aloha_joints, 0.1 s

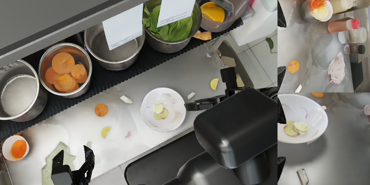R joints 34 -46 16 -133 -86 26 -30, 228 -91 95, 42 51 -75, -6 -81 -58, 60. L joints 59 10 47 -153 26 42 -33, 256 358 235, 75 -21 -62, -25 -97 2, 69. Camera 105 194 1273, 21 -11 -97, -45 -89 0
[1.030, 0.180, 0.818, -2.666, 0.461, 0.733, -0.574, 0.73, 0.587, -0.799, 0.285, -2.320, -1.500, 0.451, -0.515, 0.64]

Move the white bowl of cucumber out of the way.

[1.060, 0.233, 0.808, -2.601, 0.480, 0.692, -0.548, 0.70, 0.554, -0.770, 0.311, -2.289, -1.486, 0.455, -0.518, 0.40]
